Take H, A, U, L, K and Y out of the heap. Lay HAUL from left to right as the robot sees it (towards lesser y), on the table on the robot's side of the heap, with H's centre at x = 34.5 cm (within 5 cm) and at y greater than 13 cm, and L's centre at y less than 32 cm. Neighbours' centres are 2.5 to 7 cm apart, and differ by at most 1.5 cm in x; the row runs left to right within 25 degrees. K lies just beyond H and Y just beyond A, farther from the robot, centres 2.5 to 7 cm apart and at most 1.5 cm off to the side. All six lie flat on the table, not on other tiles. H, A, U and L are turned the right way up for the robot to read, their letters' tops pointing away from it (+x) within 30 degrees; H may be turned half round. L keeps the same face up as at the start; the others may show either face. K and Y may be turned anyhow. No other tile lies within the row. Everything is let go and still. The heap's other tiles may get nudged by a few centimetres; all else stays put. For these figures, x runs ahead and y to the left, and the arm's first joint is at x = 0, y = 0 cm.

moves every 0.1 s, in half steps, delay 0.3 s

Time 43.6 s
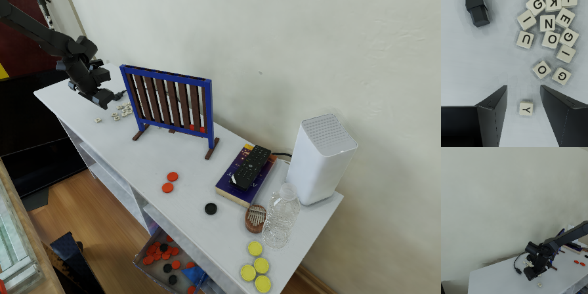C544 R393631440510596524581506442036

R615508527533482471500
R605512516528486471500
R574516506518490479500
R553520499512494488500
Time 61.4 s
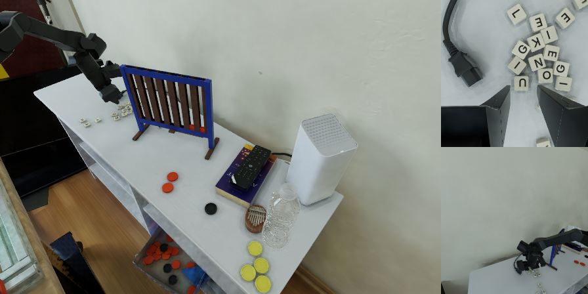C544 R400635449525596515558497418029

R501514503
R501506503
hold
hold
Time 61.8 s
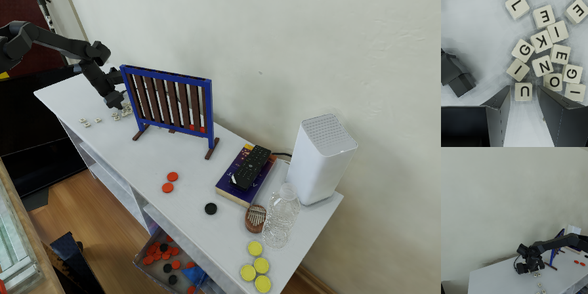C544 R401640449525596514558497418029

hold
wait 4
R501502498499500502480
R501500498499500502480
R499502497500500500491
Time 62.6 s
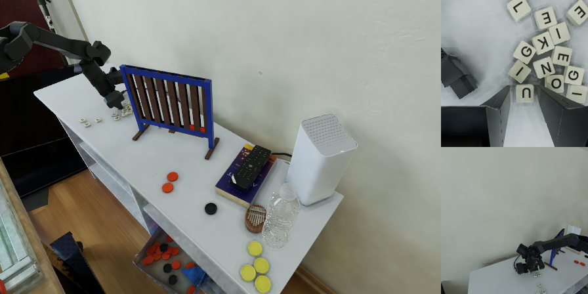C544 R401640450525596515558498418029

R501500498500500500495
R501492498498500499495
R500482500500500500495
R500472500500500500504
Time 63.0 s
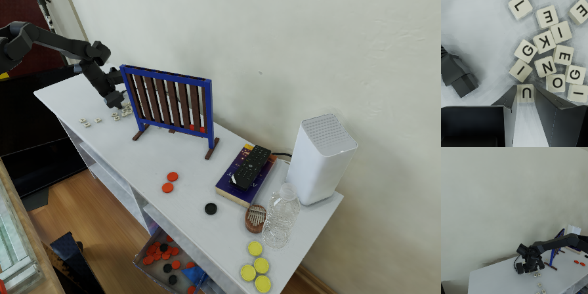C544 R401640450524596515558498418015

R502466501
R501476503
R499490502
hold
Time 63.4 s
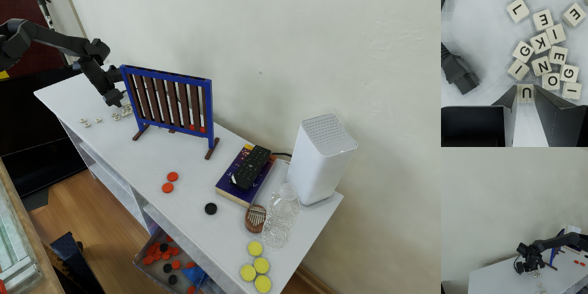C544 R401636449524596514558497418015

hold
R501496503
R501496503
hold
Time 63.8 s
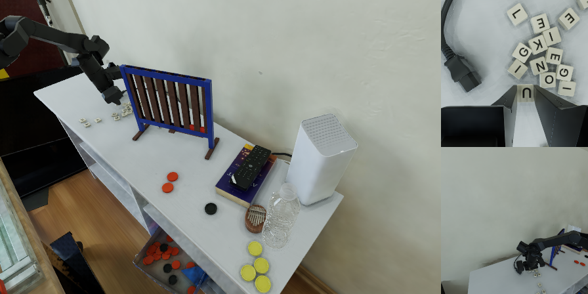C544 R401635449524596514558497418015

hold
hold
R498494495500484500500
R493486490500466500500
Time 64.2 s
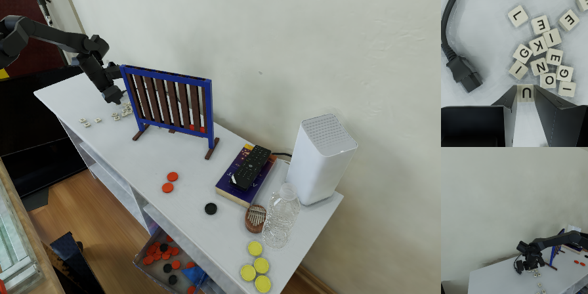C544 R401635450524596514558498418015

R489486480500432500500
R485488474500406500500
R482492466500390500500
R482494466500386500500
R480494465500386500500
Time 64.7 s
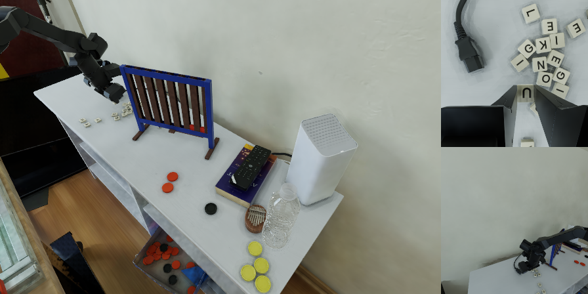C544 R400632447517596521581499441015

R481496463500386500500
R482498461500384500500
R480500461500384500500
R480500461502386501500
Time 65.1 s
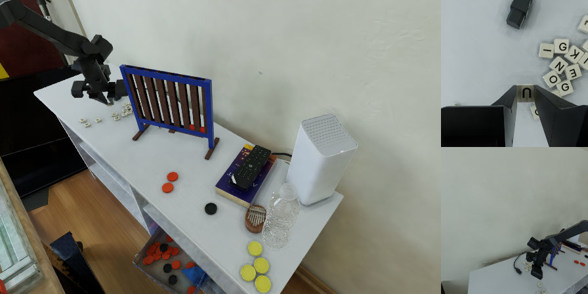C544 R396631441494596527599501516015

R481504459500386500500
R481506459500384500500
R482506457500386500500
R480510456499386502500
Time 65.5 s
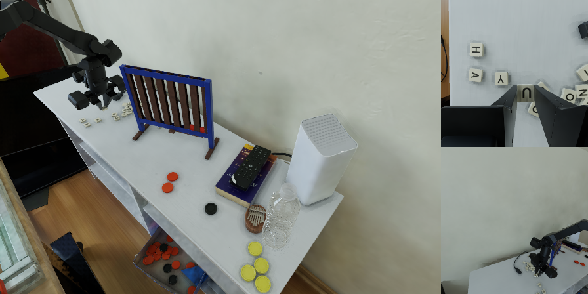C544 R392630432472595512548503588015

R483514455500386500500
R485518456500398500500
R483524455500408500500
R486532463500442500500
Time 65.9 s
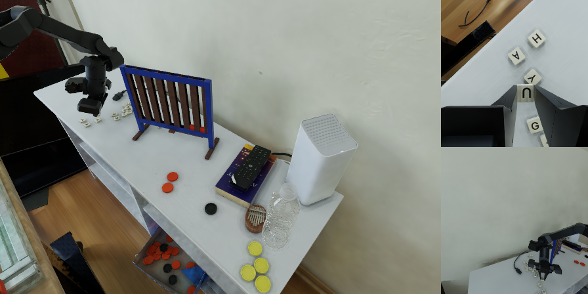C544 R389631424469595491480503598015

R488540468498468499500
R495532482498490499500
R498522495
R500510500
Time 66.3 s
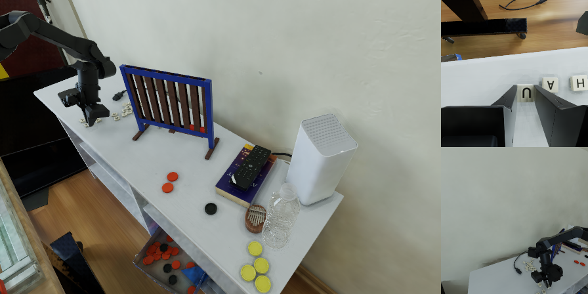C544 R385636416476594476432502574015

R498504499
hold
hold
R501500498500500500514
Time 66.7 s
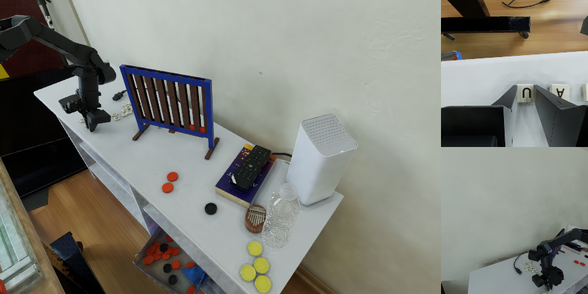C544 R385640415478594476430502572015

R501500498500500500514
R506480507500502500509
R510460517
R524454539504530491500
R538458556506558481500
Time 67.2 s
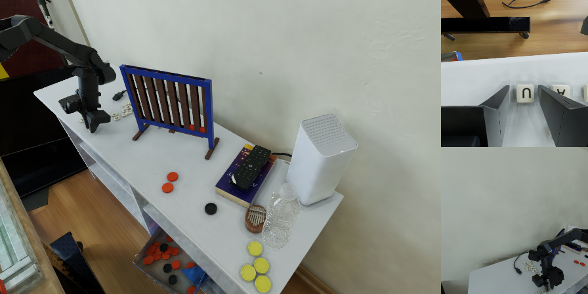C544 R385640415478594476430502572030

R543468561509584475500
R541478560511592476500
R539486555514598482500
R539488555518598484500
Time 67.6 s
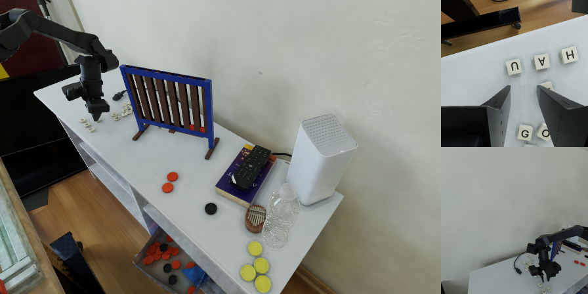C544 R390632423480597483452505588028

R537492554520600489500
R537492554522600494500
R536494551524600500500
R536496551527600503500
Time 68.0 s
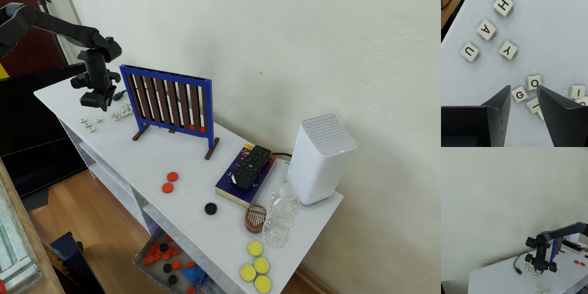C544 R398630434490599503518499598028

R536498551529600509500
R536500551534598513500
R535500550536594518500
R535506549538594523500
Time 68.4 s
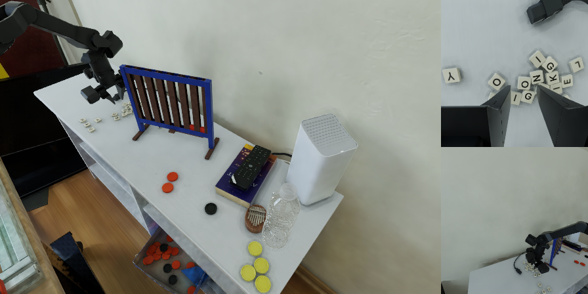C544 R406629446503597525582483555028

R533506545535582524500
R530508540531572523500
R524512530523548517500
R520516524517532512500
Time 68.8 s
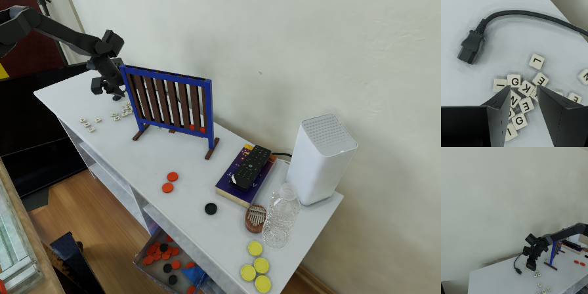C544 R412630455512590541599488497028

R510510513509514504500
R503504503
hold
hold
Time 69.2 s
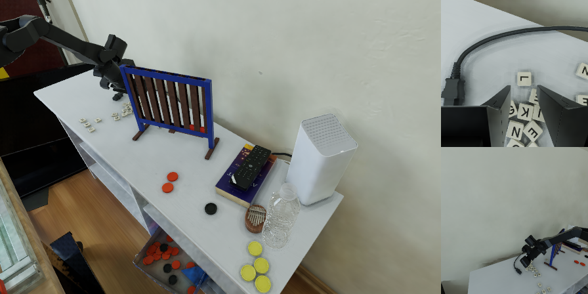C544 R417633460518585549593501463028

hold
R506508511
R513516521
R513526519
R511532516
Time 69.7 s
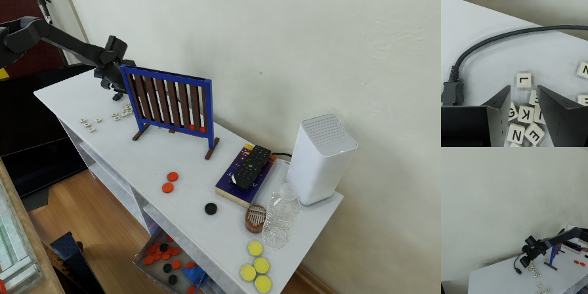C544 R417634461519585549593501464028

R505526509
R502516501
R500508500
hold
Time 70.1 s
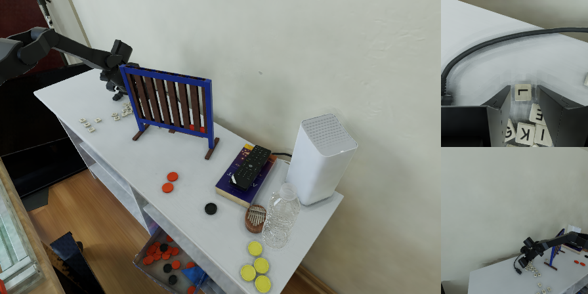C544 R419639464519585549593500464028

hold
hold
hold
R502502496498500499481
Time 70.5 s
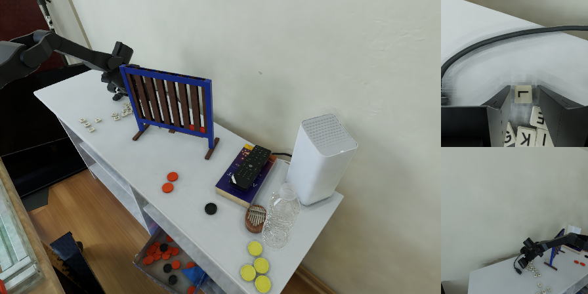C544 R419640465519585549593500464028

R499504497498498499481
R498504499499498502493
R500502500499500502495
R501492498500502500495
R498484499500500500495
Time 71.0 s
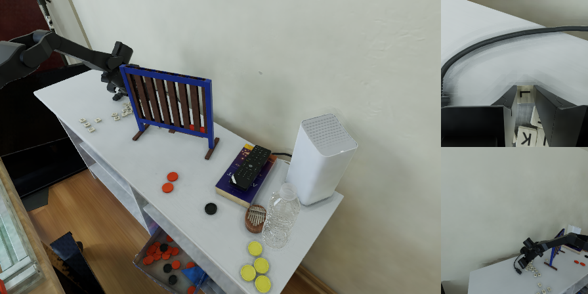C544 R419640465519585549593500464015

R501474498500500500504
R501464503
R503474503
R502490501
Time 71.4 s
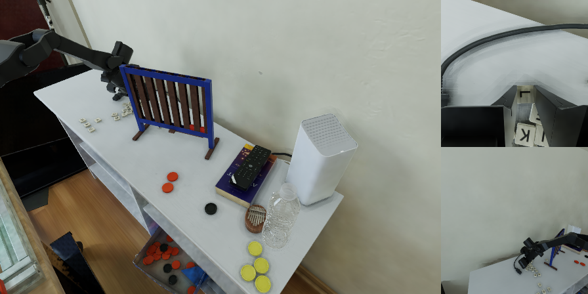C544 R419639464519585548593500464015

R501496503
R499496502
R499496502
R501496503
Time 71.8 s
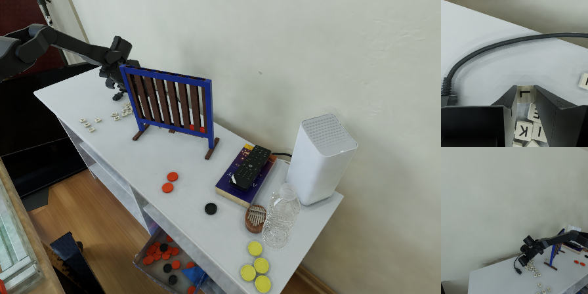C544 R419635464519585549593500464015

R500494504
hold
hold
hold
hold
